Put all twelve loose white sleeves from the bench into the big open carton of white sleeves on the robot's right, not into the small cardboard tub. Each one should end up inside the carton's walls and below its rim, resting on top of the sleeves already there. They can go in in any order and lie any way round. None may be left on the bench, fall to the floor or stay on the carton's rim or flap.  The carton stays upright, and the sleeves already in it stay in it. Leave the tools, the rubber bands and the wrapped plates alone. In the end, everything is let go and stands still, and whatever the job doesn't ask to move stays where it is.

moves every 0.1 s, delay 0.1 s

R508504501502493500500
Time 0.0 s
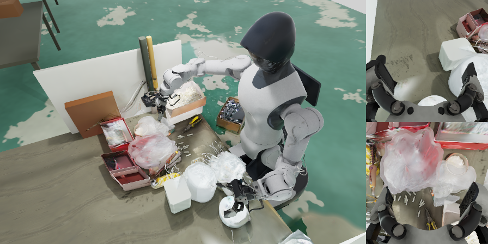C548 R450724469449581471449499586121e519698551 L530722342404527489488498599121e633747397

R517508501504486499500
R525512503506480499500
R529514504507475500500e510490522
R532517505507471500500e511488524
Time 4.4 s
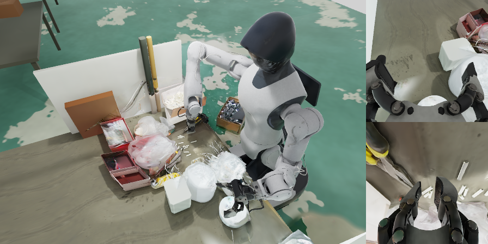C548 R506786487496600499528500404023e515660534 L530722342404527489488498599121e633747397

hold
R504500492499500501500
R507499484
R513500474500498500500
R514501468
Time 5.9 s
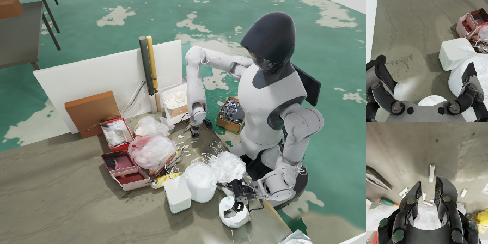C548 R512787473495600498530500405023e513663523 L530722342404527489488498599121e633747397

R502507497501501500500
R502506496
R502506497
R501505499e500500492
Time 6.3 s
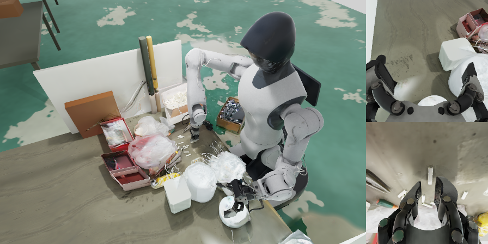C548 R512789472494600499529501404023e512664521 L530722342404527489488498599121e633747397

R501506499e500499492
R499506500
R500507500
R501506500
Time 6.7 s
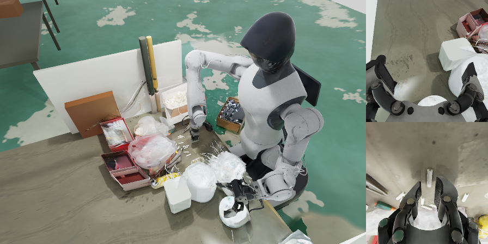C548 R512791472495600499529500404023e512665519 L530722342404527489488498599121e633747397

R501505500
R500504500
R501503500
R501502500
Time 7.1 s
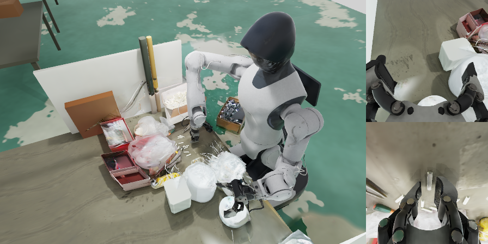C548 R512793472495600499529501404023e512666519 L530722342404527489488498599121e633747397

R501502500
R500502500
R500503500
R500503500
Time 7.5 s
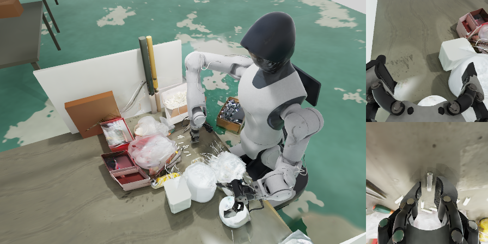C548 R512793472495600499529500404023e512667518 L530722342404527489488498599121e633747397

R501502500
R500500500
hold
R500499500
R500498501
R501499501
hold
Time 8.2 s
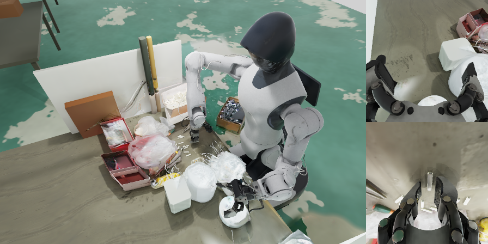C548 R512793472494600499529501404023e512666518 L530722342404527489488498599121e633747397

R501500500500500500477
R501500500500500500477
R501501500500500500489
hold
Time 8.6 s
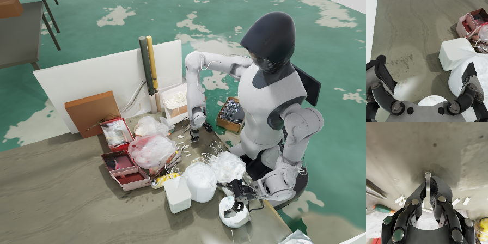C548 R512793472494600499529501404005e512666519 L530722342404527489488498599121e633747397

hold
hold
R501493501
R501486501
R498471504
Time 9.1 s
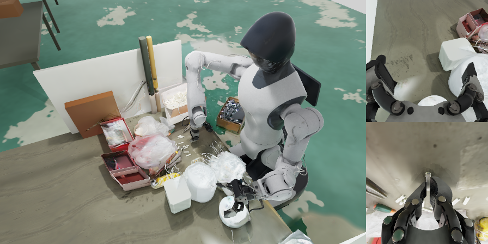C548 R512791472494600499530501404005e513663521 L530722342404527489488498599121e633747397

R496461506500501500496
R489449513499503501496
R485442519499503501496
R481436524499504501496e532447532
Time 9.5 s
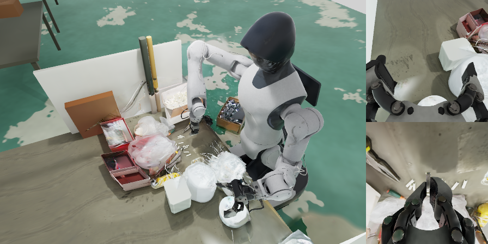C548 R510773477496600499527501404005e519650529 L530722342404527489488498599121e633747397

R480434526499504502496e539448531
R476436532500504503496
R475439535499503503496
R471447541499504502496
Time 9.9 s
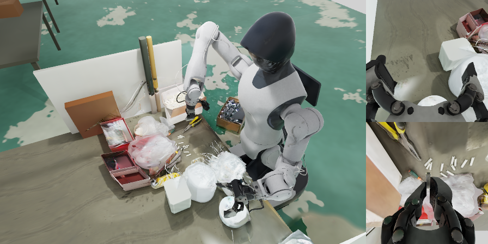C548 R503749490495600500523501403005e532634542 L530722342404527489488498599121e633747397

R467454546499505501496
R461468553499506501496
R459479557499507501496
R466503555500508500496
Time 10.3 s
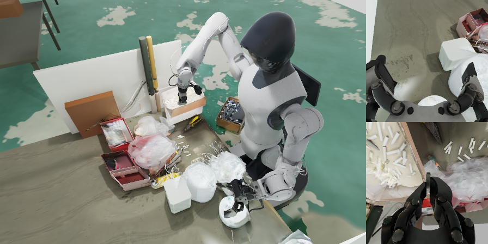C548 R489736510496600499518500402005e542630552 L530722342404527489488498599121e633747397

R471521551500509500496e492512507
R484534537500506499496e485515503
R491537526501504499496
R497530514
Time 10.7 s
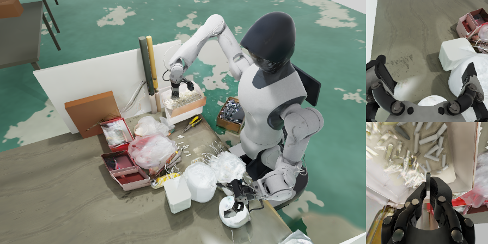C548 R481744524495600499510500400005e540634555 L530722342404527489488498599121e633747397

R498522509
R498510504
R499503502
hold
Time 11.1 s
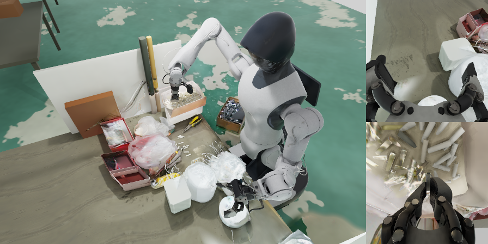C548 R480751527496600500509500400005e537637556 L530722342404527489488498599121e633747397

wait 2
R499499501500500500517
R500499500500500500517
R501491498500500500514
R502482495
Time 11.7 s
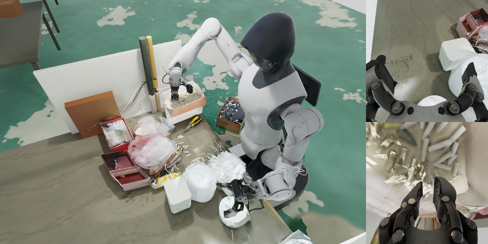C548 R480750527496600500509500400020e538636555 L530722342404527489488498599121e633747397

R503470487500503500500
R505462482501505500500
R508466464501507500500
R512474449500510499500
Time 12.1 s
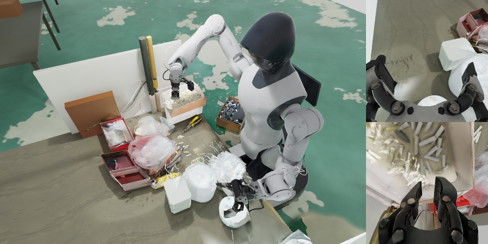C548 R483738519497600501500501400021e540632552 L530722342404527489488498599121e633747397

R518493438500506499500
R521509436500502501500e485496467
R521533444500500500500e475505464
R517548455502501500500
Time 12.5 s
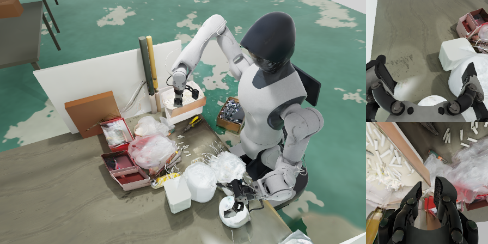C548 R488738498496600499492499400021e537630544 L530722342404527489488498599121e633747397

R513563470502502499500
R509569478501502499500
R506570485500503499500
R505568487e471542470
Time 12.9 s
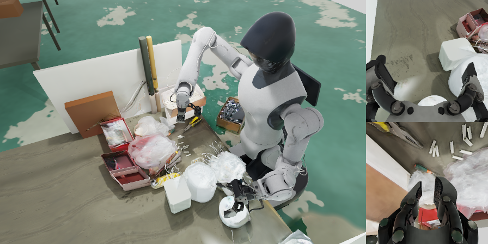C548 R491765485494600500488500401021e522643530 L530722342404527489488498599121e633747397

R504559492e478538474
R503549496501501499500
R502535497
R502525498
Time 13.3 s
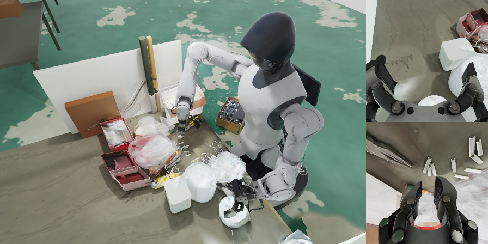C548 R492785483495600501486500401021e515656523 L530722342404527489488498599121e633747397

R500512499
R500504499
hold
hold
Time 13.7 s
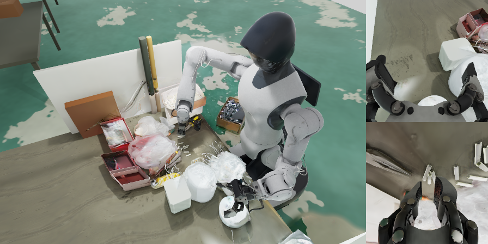C548 R491788482495600501486500401021e514659521 L530722342404527489488498599121e633747397

hold
R501505498
R500510498
R500510500
R500508500
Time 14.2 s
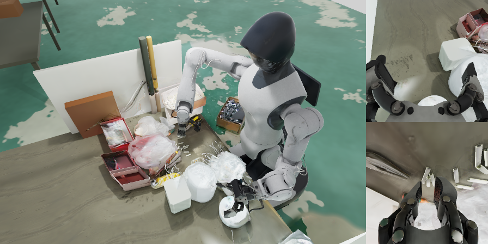C548 R492790482496600501486500401021e513661521 L530722342404527489488498599121e633747397

R499506500
R499504500
hold
hold
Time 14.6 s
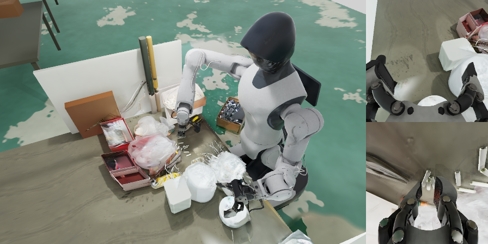C548 R491792482496600501486500401021e513662520 L530722342404527489488498599121e633747397

hold
hold
R500500500500500500479
R500500500500500500479
R500500500500500500489
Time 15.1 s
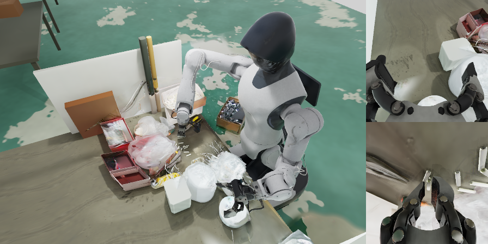C548 R491792482496600501486500401005e513663520 L530722342404527489488498599121e633747397

hold
hold
hold
R501494500
R501487500
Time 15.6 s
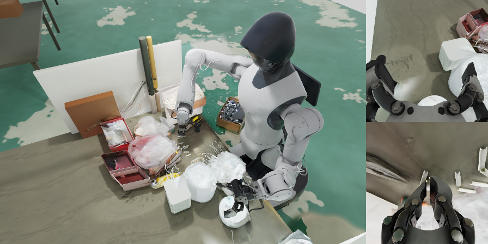C548 R492791482496600501487500401005e513661521 L530722342404527489488498599121e633747397

R502474502
R503465503500499500496
R504452507500498500496
R505443510500497500496
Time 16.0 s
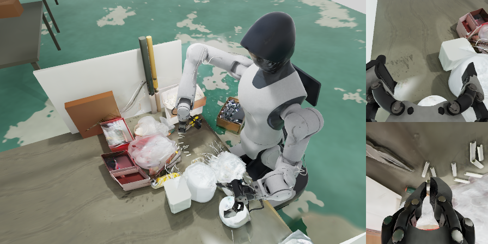C548 R493779483496600501489501401005e518651525 L530722342404527489488498599121e633747397

R504436513499496501496
R504433515499496502496
R502434521499496502496
R501435525499495502496
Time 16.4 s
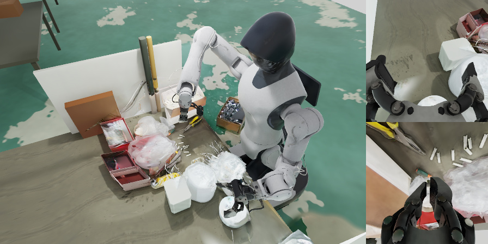C548 R496753490496600501496501400005e530635536 L530722342404527489488498599121e633747397

R495444537500495501496
R490452546499495501496
R486473557499497501496
R485490562499498501496
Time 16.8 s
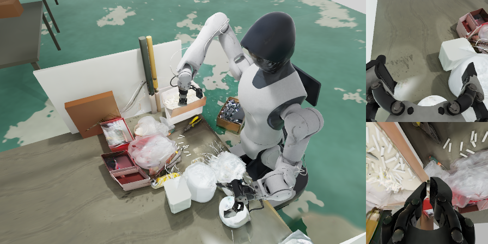C548 R492736507494600500505500400005e543627548 L530722342404527489488498599121e633747397

R489511559500498499496
R491523553500498499496e499509513
R496530539
R497532529
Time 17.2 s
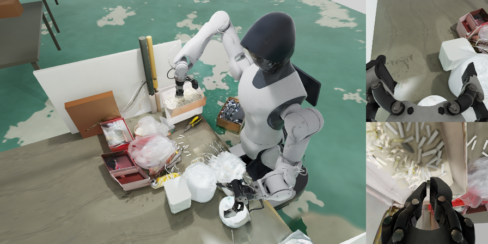C548 R488742528494600500509501400005e546629555 L530722342404527489488498599121e633747397

R499526515
R500520509
R500510503
R501504502
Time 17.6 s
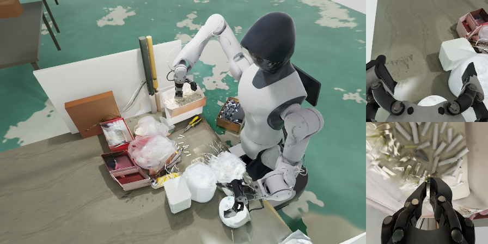C548 R487750532495600500508500400005e543632556 L530722342404527489488498599121e633747397

hold
hold
R500500500500500500539
R500499500500500500539
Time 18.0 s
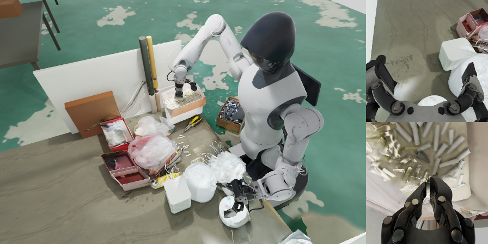C548 R487750532495600500508500400009e543633556 L530722342404527489488498599121e633747397

R501491498500500499530
R502483495500500499510
R500472489
R501464484500501501500
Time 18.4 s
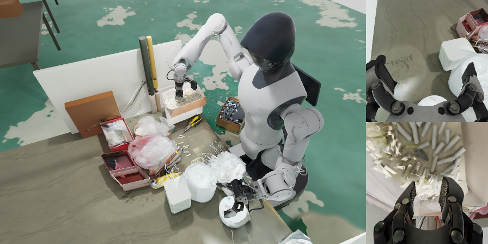C548 R488746531497600500508500400042e544631555 L530722342404527489488498599121e633747397

R501465470500504501500
R501470457500507500500
R508486444500506500500
R514500438501506500500e487493470
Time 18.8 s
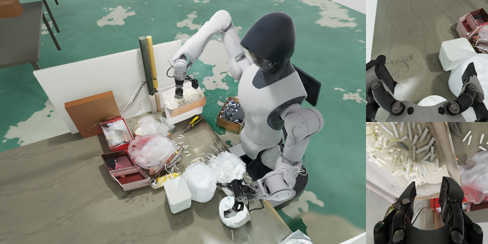C548 R488734518496600500499500400042e547626550 L530722342404527489488498599121e633747397

R520517438501505499500e478500467
R519527441501504499500
R514544454500503499500
R508556464500502499500
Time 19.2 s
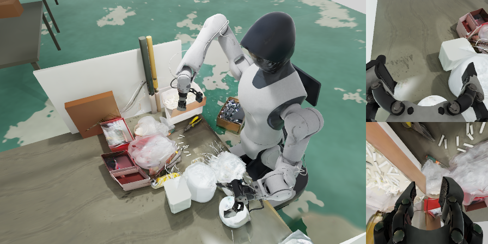C548 R494743492494600500490499401042e536629537 L530722342404527489488498599121e633747397

R503564476501502498500e459533464
R498567482501502498500e462539465
R496565488
R497563490501502498500
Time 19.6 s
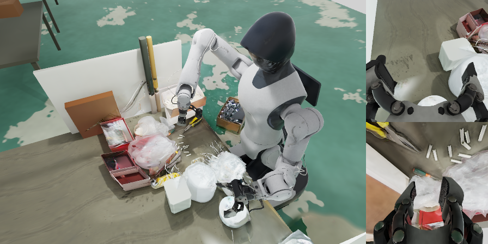C548 R492768484495600500487500401042e522642525 L530722342404527489488498599121e633747397

R499553492
R500545495
R500532497
R501523499
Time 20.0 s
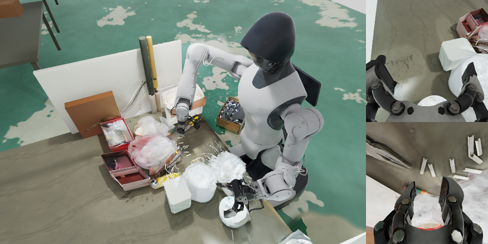C548 R491785482496600501485500401042e515655519 L530722342404527489488498599121e633747397

R501511499
R501504499
hold
hold
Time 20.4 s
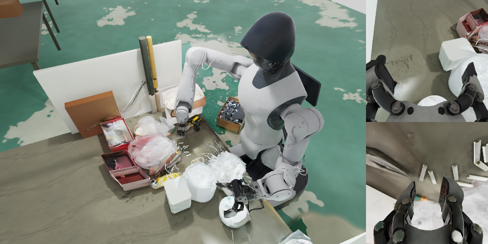C548 R491788481496600501485500401042e514659517 L530722342404527489488498599121e633747397

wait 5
R500506501500499500500
R500513501500497500500
R501514502
R502511502
R501507501
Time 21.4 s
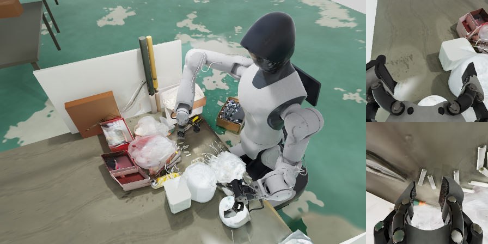C548 R491792481496600501488500401042e513661516 L530722342404527489488498599121e633747397

R500504501
R499502501
hold
hold
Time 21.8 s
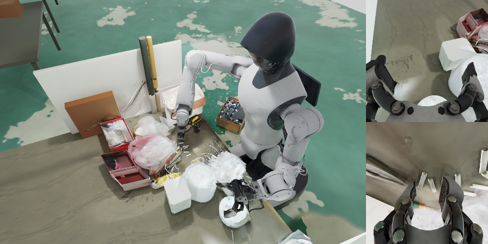C548 R491794482496600501488500401042e513663516 L530722342404527489488498599121e633747397

hold
hold
R500500500500500500465
R500500500500500500465
R500500500500500500477
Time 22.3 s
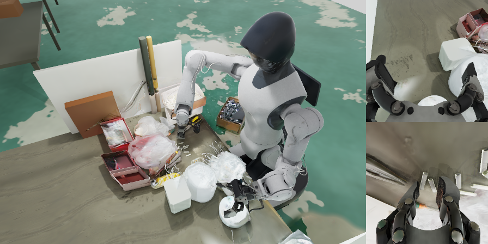C548 R491794482496600501488500401012e513663516 L530722342404527489488498599121e633747397

hold
hold
hold
R501492500
R501484500500500500504
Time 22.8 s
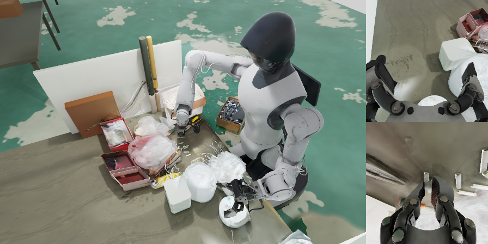C548 R491793482496600501488500401011e514661516 L530722342404527489488498599121e633747397

R501469501500498501500
R501459502500497501500
R499443505500493501500
R498433508500489502500
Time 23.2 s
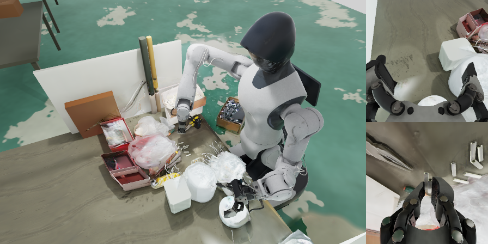C548 R492778483496600501494501400011e519649521 L530722342404527489488498599121e633747397

R497427512499488504500
R498426515499487504500
R495429525499486503500
R491433533499486503500
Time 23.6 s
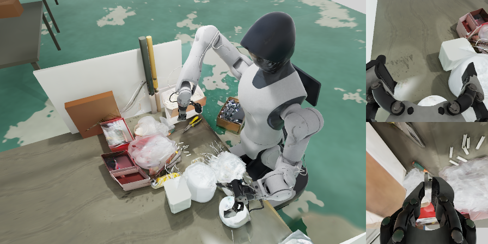C548 R492750490493600500515501401011e532632531 L530722342404527489488498599121e633747397

R484450548499488501500
R478464558499488500500
R475492562500491499500
R475512559500493498500
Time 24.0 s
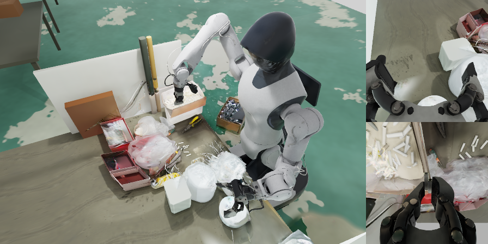C548 R484736511493600498534501406011e542626542 L530722342404527489488498599121e633747397

R485530544500497497500
R490536530500500498500
R497531515
R498523509
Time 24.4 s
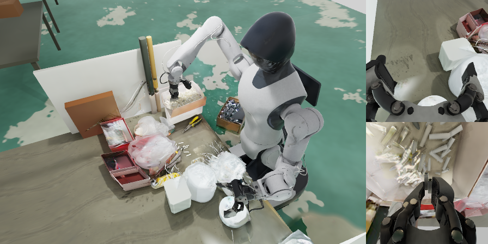C548 R479746524495600498537500407011e538631547 L530722342404527489488498599121e633747397

R499512503
R500504501
hold
hold
